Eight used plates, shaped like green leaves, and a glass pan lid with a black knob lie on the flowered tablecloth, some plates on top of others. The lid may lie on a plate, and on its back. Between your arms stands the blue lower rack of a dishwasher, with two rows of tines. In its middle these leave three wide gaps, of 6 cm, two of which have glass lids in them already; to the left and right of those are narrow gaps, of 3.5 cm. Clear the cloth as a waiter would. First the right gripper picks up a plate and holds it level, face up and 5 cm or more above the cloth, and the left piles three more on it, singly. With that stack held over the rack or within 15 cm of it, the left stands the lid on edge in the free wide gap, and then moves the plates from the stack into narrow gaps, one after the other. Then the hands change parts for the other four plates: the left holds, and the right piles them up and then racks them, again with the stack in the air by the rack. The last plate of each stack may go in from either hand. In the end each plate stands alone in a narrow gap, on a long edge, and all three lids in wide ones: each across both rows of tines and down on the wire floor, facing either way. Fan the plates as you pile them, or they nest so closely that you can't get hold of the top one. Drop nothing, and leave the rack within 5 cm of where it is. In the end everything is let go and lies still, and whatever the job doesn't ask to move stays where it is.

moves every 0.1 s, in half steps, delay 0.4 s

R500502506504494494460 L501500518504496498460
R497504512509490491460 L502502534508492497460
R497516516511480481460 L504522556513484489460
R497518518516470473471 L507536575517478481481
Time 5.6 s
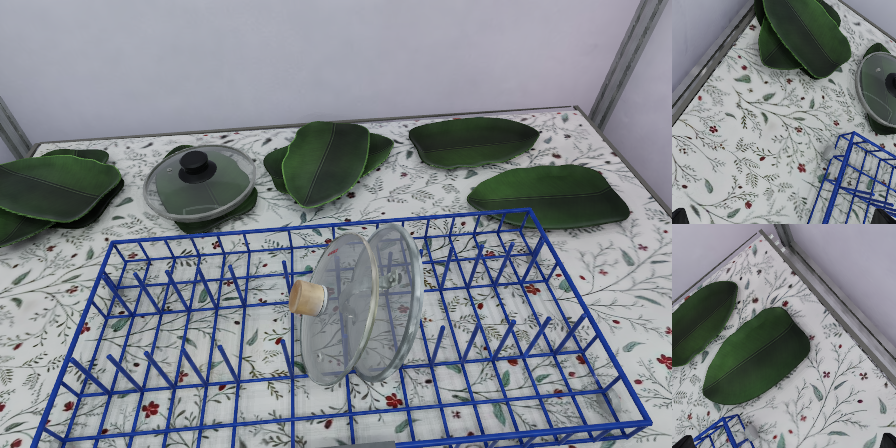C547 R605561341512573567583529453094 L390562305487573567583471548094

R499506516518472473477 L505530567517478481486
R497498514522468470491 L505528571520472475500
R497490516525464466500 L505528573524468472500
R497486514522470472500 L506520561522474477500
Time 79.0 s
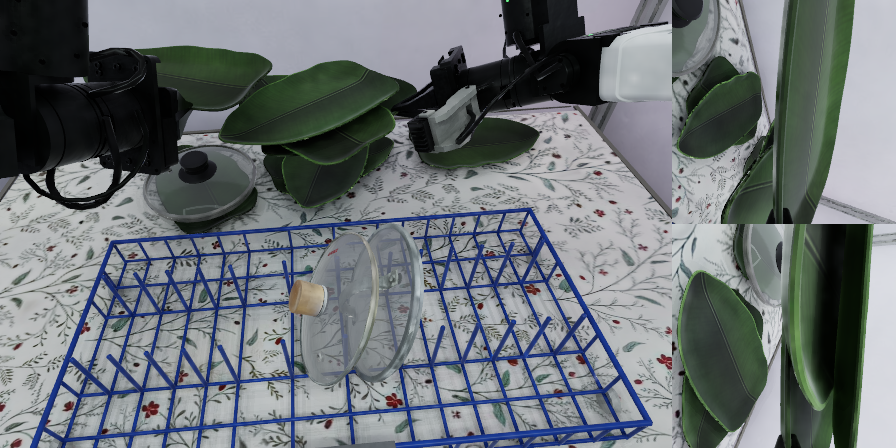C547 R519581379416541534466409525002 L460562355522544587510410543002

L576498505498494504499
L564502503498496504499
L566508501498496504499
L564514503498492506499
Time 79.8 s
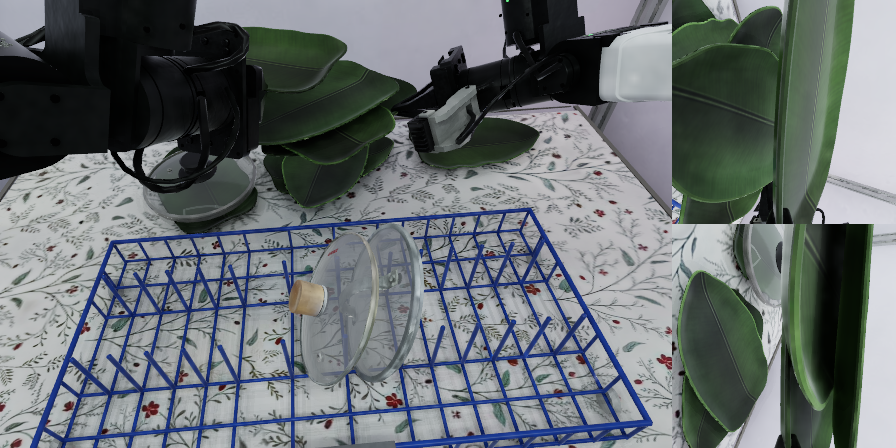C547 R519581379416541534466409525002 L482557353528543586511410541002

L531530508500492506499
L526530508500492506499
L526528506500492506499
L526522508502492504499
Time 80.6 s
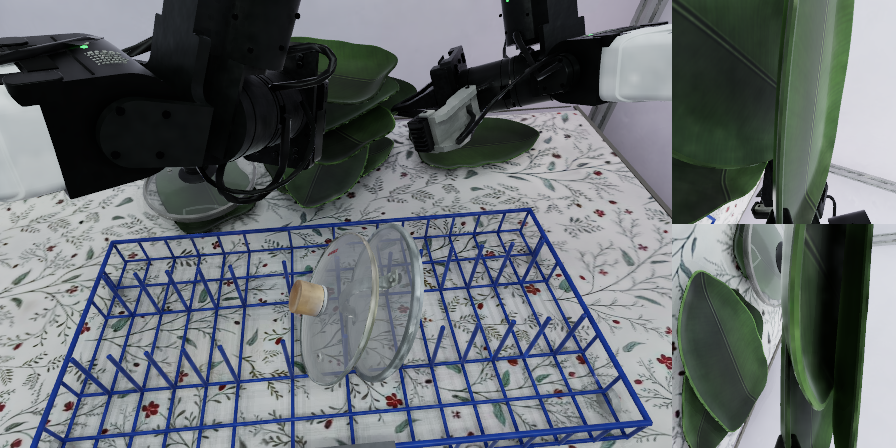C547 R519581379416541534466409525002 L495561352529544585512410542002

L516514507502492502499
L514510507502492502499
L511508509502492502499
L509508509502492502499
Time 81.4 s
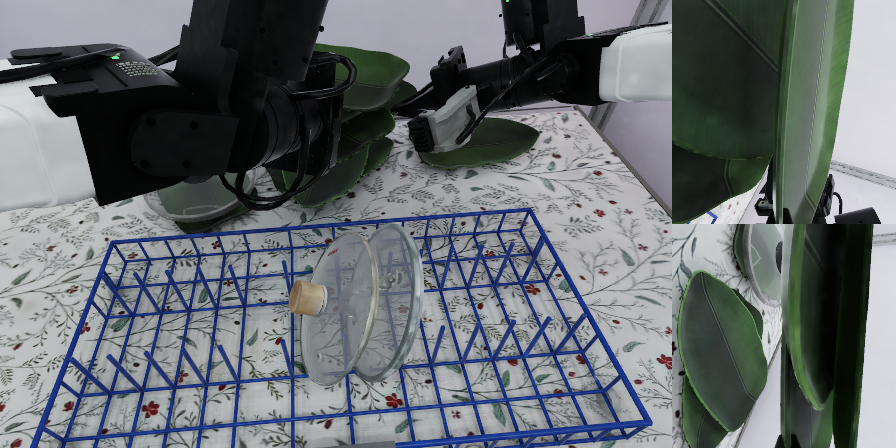C547 R519581379416541534466409525002 L499562352529544585512410542002

L496498502
L496496502
L498496502
L498498500
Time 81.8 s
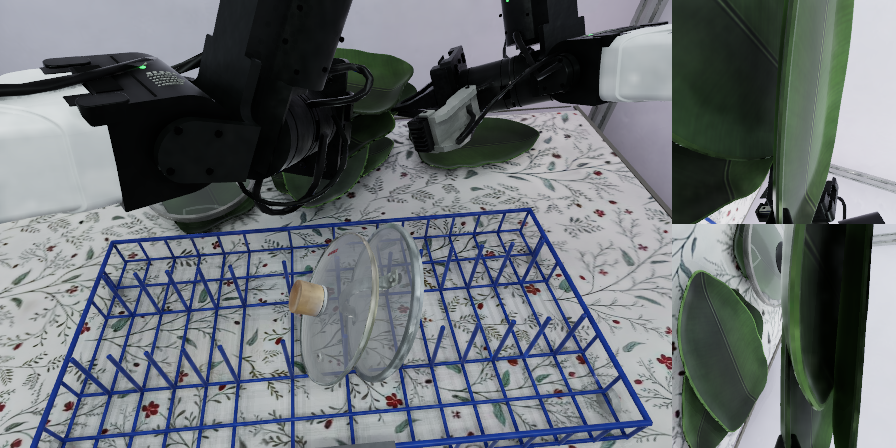C547 R519581379416541534466409525002 L500564352527543586513410542002

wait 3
L492496497500502494499
L486492495503504490499
L484506495503504488499
L486514493503504488499
L488524497503504490499
L490532501503502492499
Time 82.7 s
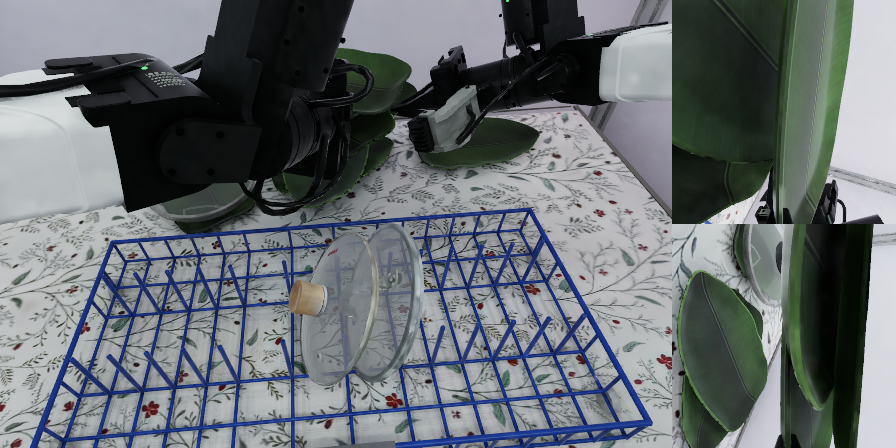C547 R519581379416541534466409525002 L500565353526543586512410541002

L494514502503502492499
L494504500500500496499
L492502497
L492500497
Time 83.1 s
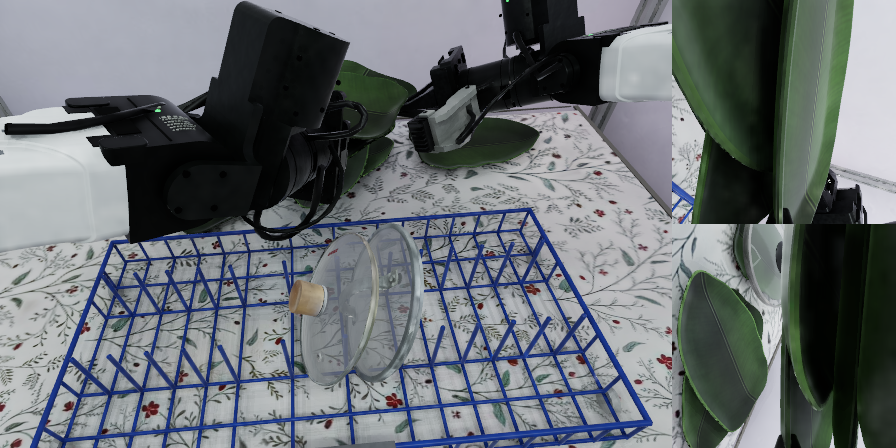C547 R519581379416541534466409525002 L499571352527544586512410542002

L492498497498502500535
L492498497498502500535
L492498497498502500527
L492498497
L492496497
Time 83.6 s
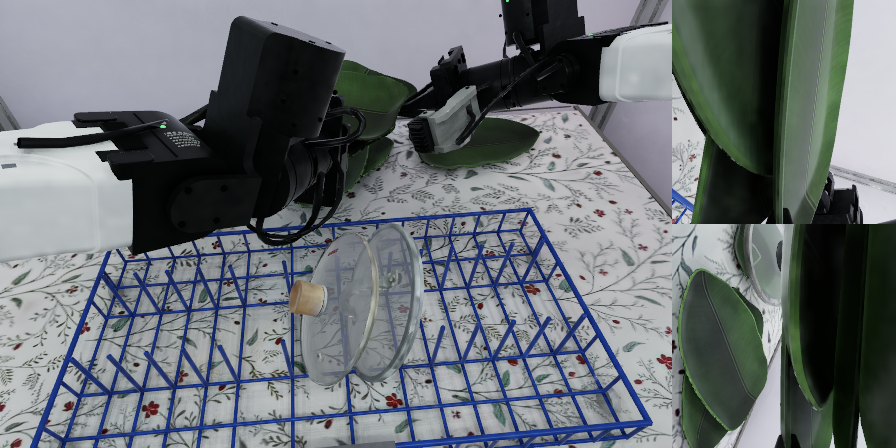C547 R519581379416541534466409525002 L499572352528542587510409541005

L492496497
L485486479500500500500
L479476460
L469476434496506504536
L462484417491510507536
L447470432487524515524
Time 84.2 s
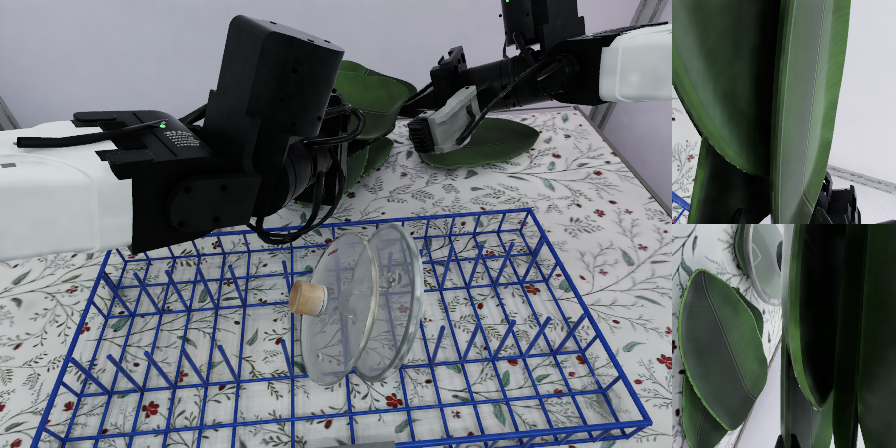C547 R519581379416541534466409525002 L499571352528541587510409540036

L433460453484534523500
L415456480485542537500
L398464499487544547500
L405474505488542553500
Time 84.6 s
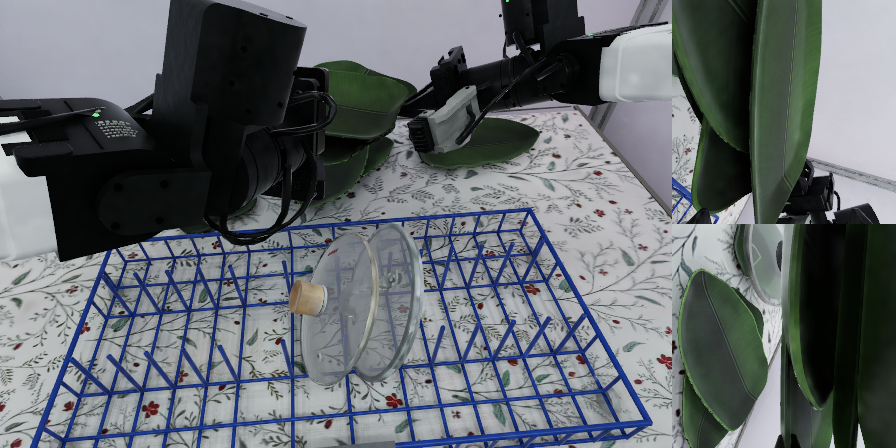C547 R519581379416541534466409525002 L494564346529540587509408539071

L424482501490544553500
L448496492491540545500
L446512496491540547500
L439518508491538547500
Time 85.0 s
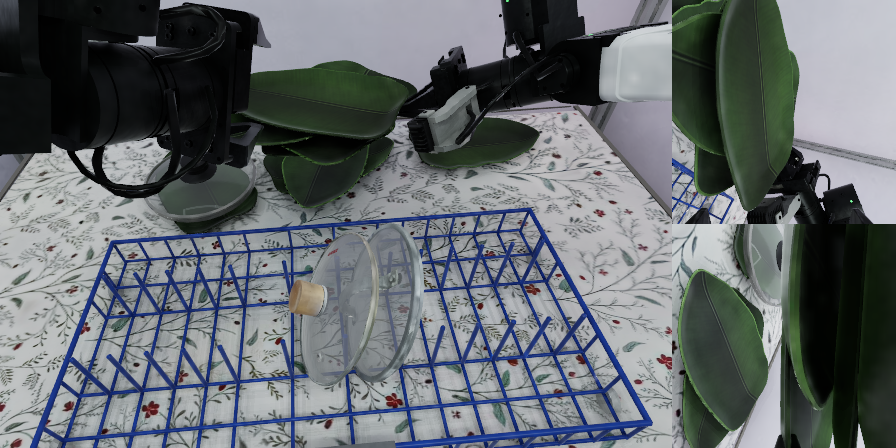C547 R519581379416541534466410525002 L478550346536545582526411538071

L447518510493532542500
L442522520495530540500
L446538524495532542500
L454548523493530540500
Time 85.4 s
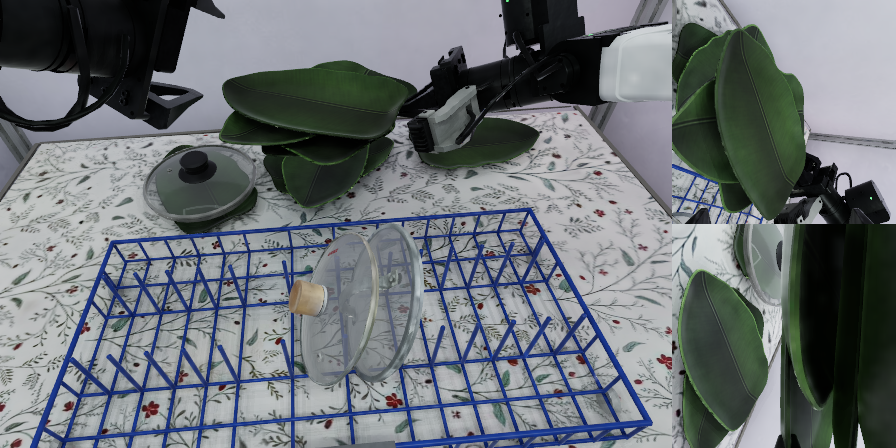C547 R519581379416541534466410525002 L469546349537552577545417534071

L449558534495528542500
L449566540495526544500
L461566537495524540500
L463576539495522540500
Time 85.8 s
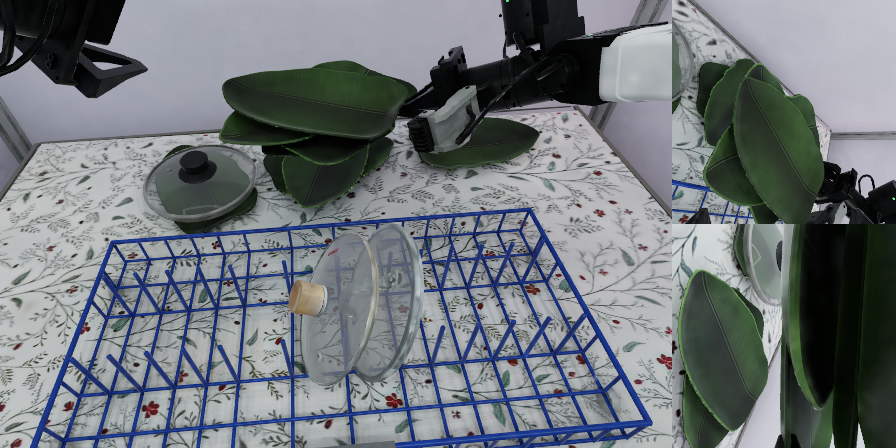C547 R519581379416541534466410525002 L457542353536555576560425526071

L465588540495520542500
L469588538495518540500
L467602544497518544500
L469612546497516546500
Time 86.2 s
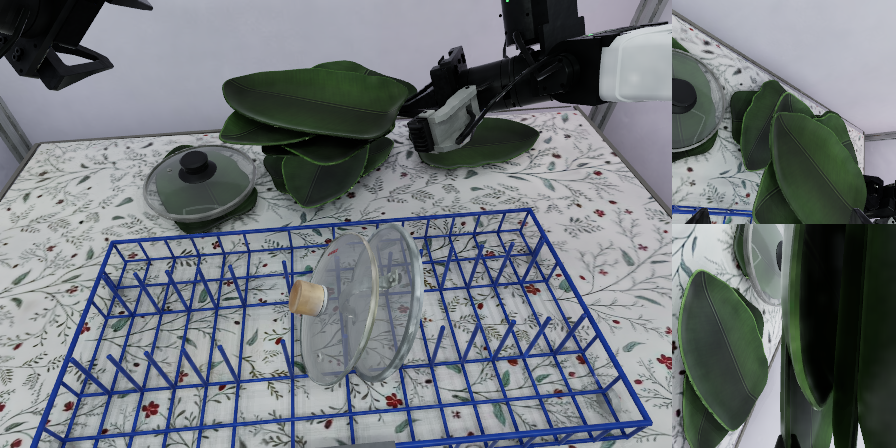C547 R519581379416541534466410525002 L448546359530559575574436520071

L475604540497514540500
L477614540497512544500
L479618541497512546500
L484604533497508540500
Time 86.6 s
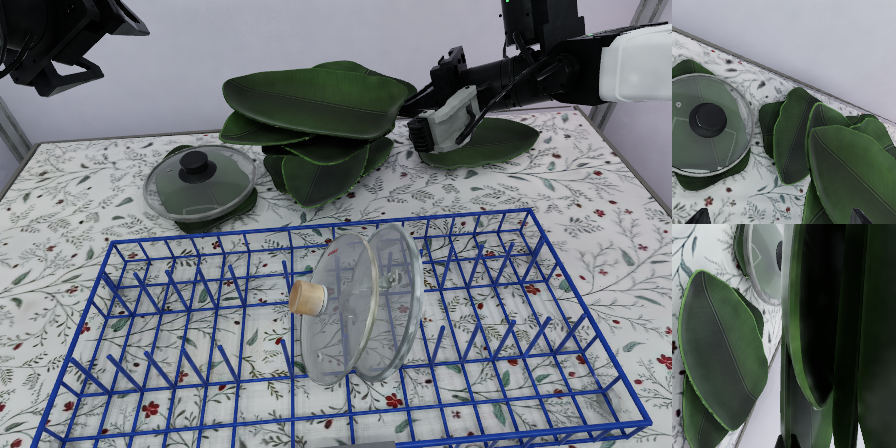C547 R519581379416541534466410525002 L442552364525562574585449514071

L487612537495506542500
L489616537497506546500
L492602531497506538500
L500618528495504536500
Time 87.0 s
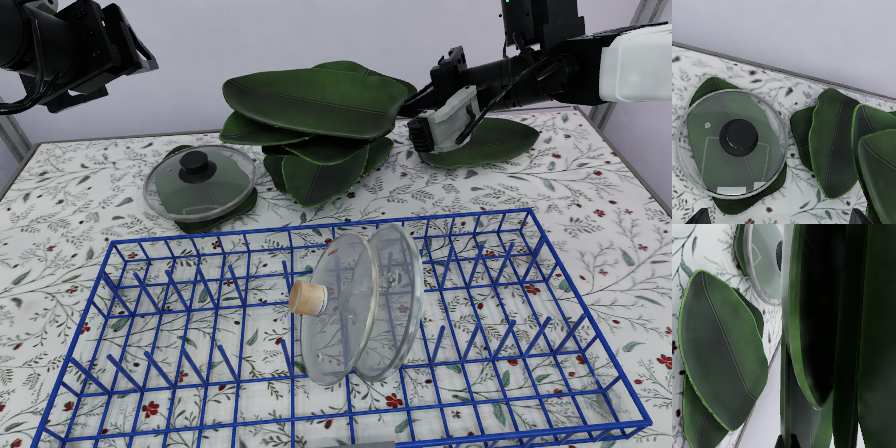C547 R519581379416541534466410525002 L439562369517565574594466508071

L510622525494502532500
L516622525496500530500
L519610517494500526500
L517604511491500519500
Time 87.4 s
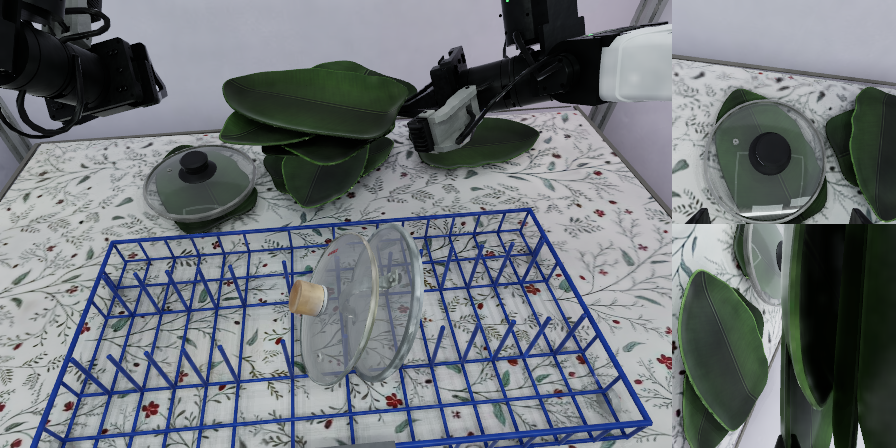C547 R519581379416541534466410525002 L436572375506566575598483507071

L513590511491500513500
L511584509491500509500
L514582507489502507500
L516576503489502507500
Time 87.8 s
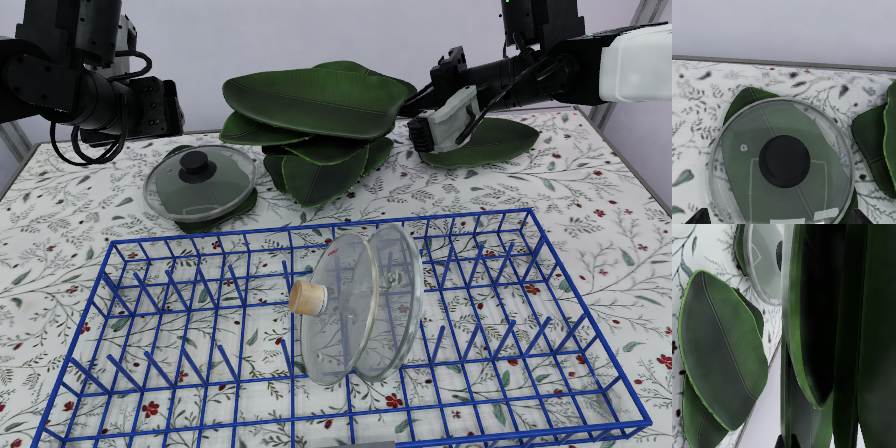C547 R519581379416541534466410525002 L437583378498565576600494508071

L516568501490502505500
L516564501490502505500
L516558501490504505500
L516556503492502505500
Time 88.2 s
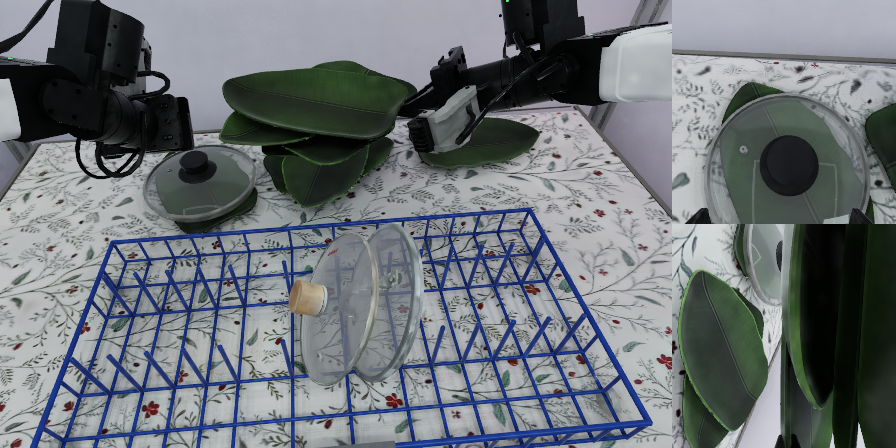C547 R519581379416541534466410525002 L437590381495566575600497509071

L518552503492502503500
L518544503494502504500
L516536501494504502500
L516532499496504502500
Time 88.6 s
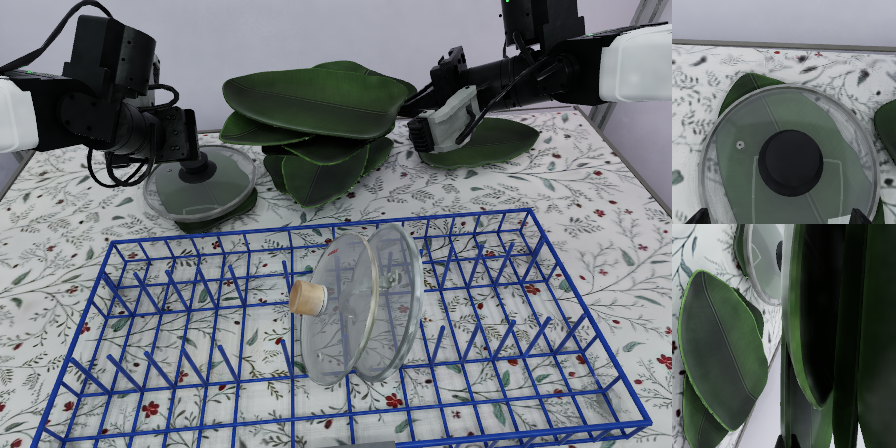C547 R519581379416541534466410525002 L437595381494568573600499509071

L514530499
L514530499496504502500
L514532497494504504500
L512532495494504504500
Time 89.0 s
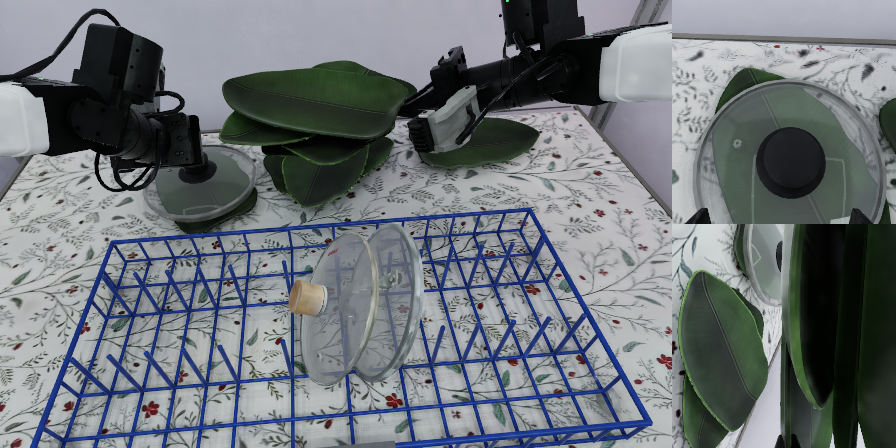C547 R519581379416541534466409525002 L438597382494568573600499509071

L510528495494502504500
L504514496
hold
L496496500
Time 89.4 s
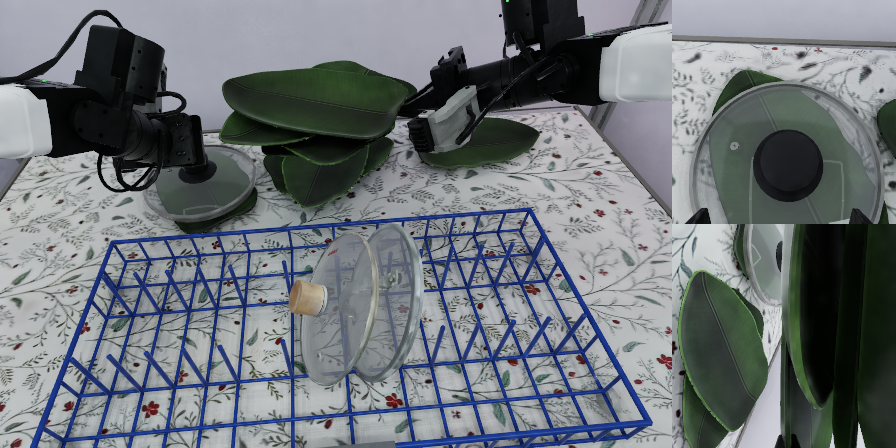C547 R519581379416541534466409525002 L438598382494568573600500509071

L496496500
L496496500
L496496500
L496498500
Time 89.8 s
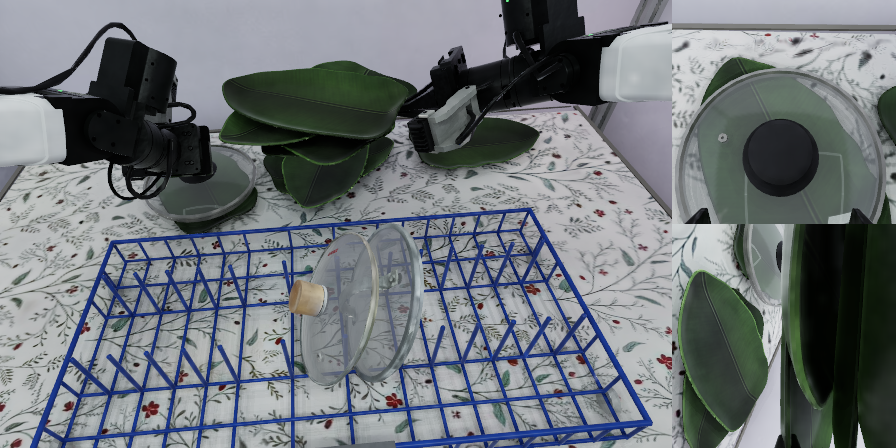C547 R519581379416541534466409525002 L440601381494569572600501508071

hold
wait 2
L497508512
L496516524502500498500
L495530538
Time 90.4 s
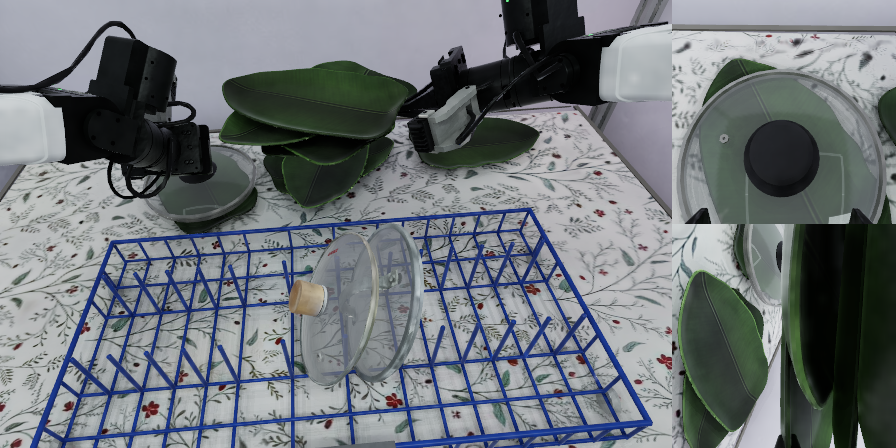C547 R519581379416541534466409525002 L440601381494570572600501508071

L495548546
L495552548
L491546547
L491532541
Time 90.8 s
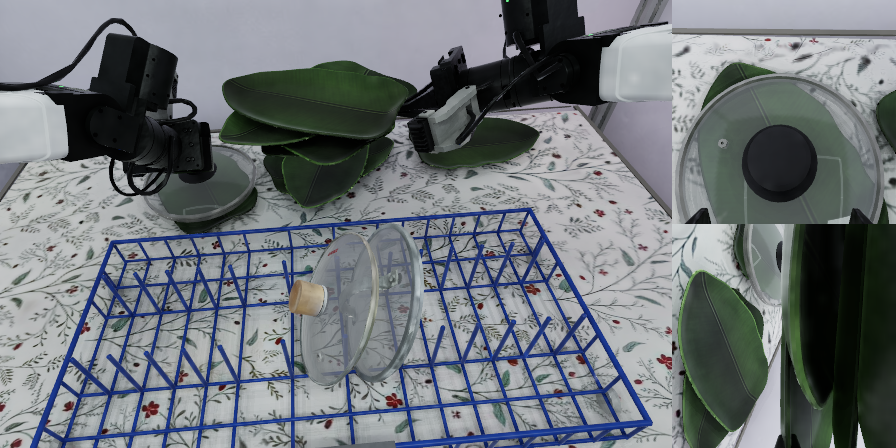C547 R519581379416541534466409525002 L440601383494569572600501508071

L495522540504504496500
L500508530506504496500
L503502520506502496500
L501500512506502496500
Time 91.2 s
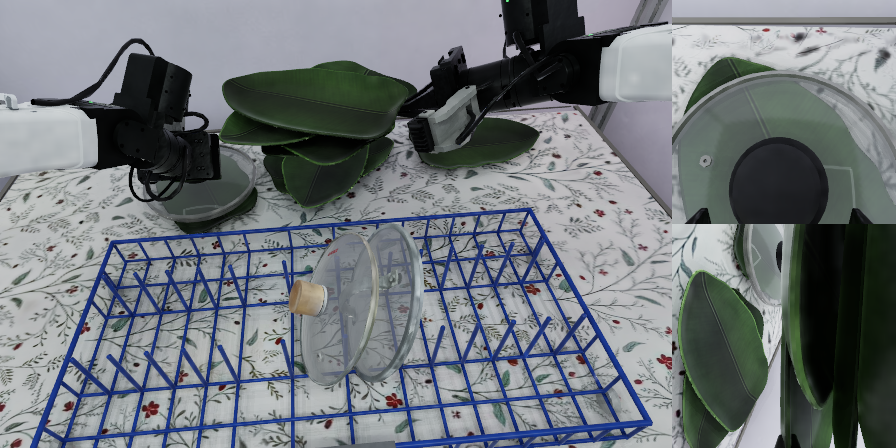C547 R519581379416541534466409525002 L440609388492571570600503508071

L501498510504502496500
L501498510
L501500508
L501500508504502496460
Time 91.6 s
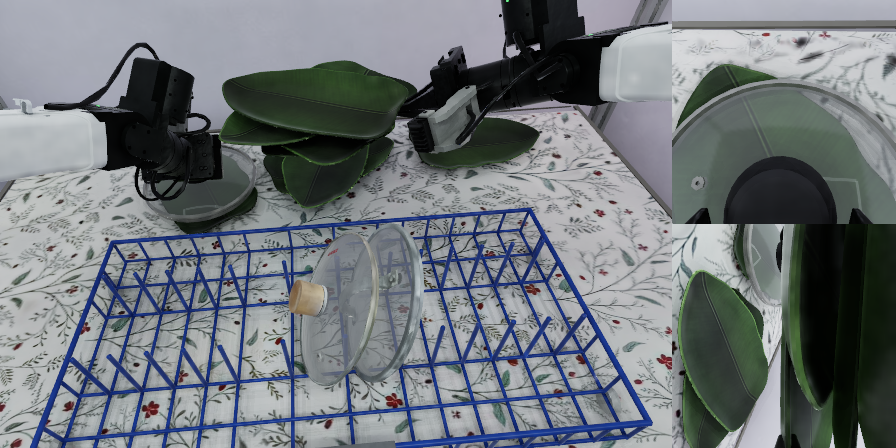C547 R519581379416541534466409525002 L439611391492570571600503508071

L499502508502502498460
L500504504502500498460
L498506502500500500462
L498506500500500500462
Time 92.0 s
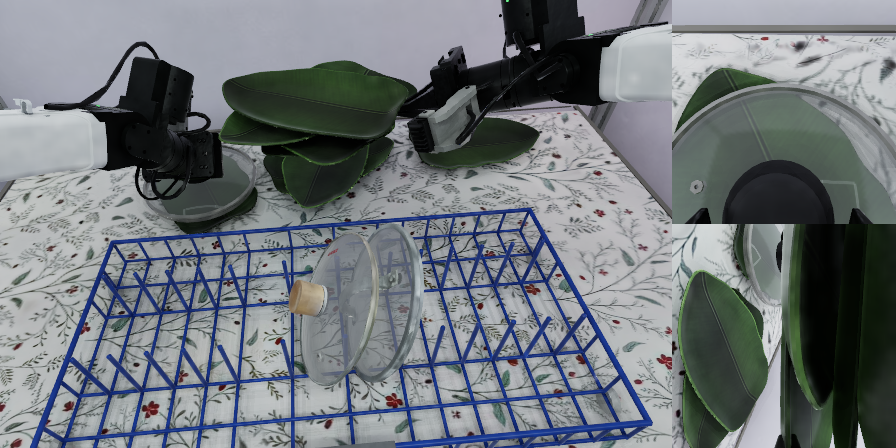C547 R519581379416541534466409525002 L439610392493569572600502508065

L498506498498500500462
L497490490
L495474482
L496460474
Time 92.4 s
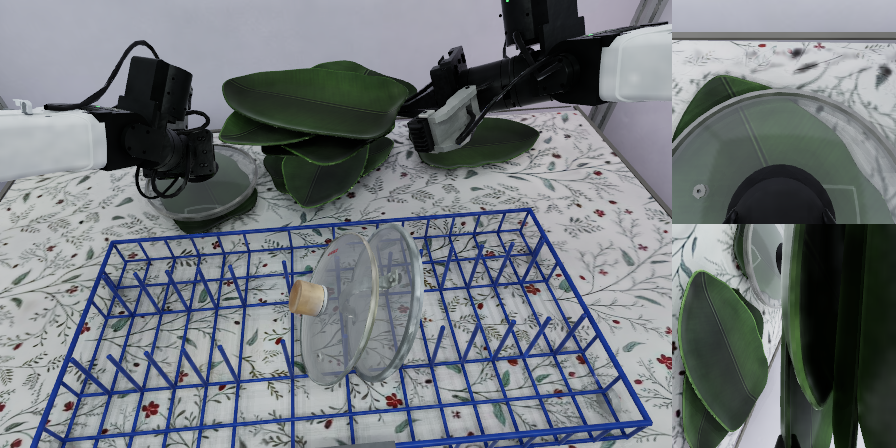C547 R519581379416541534466409525002 L440610393494568573600501507039

L499448464
L496450466
L498450468
L500450478
L501452480
L499452480
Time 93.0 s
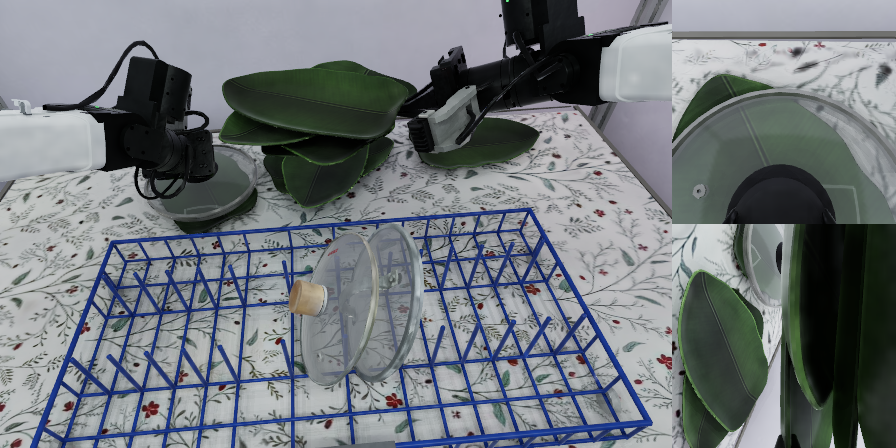C547 R519581379416541534466409525002 L439610392494569573600502507039

L501452480
L499452484
L500454494506498498490
L504458504510498499490
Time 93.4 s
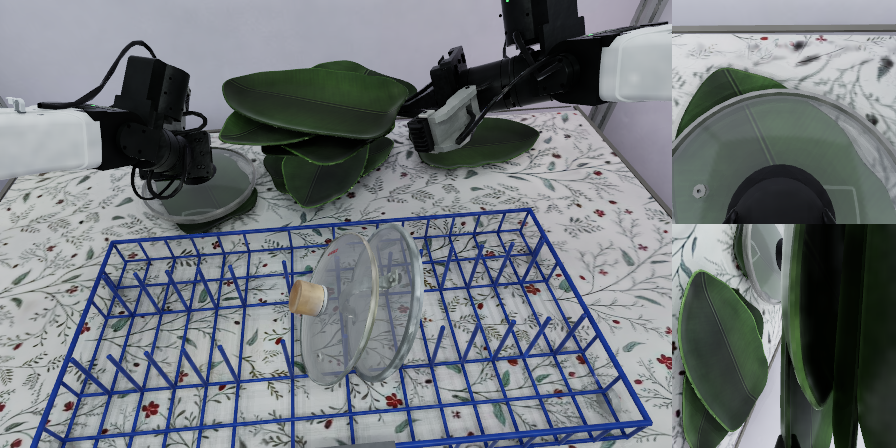C547 R519581379416541534466409525002 L439610391494569572600502507039

L505462512512498497490
L505470512512498497490
L505480512510498499490
L505486512508498499490
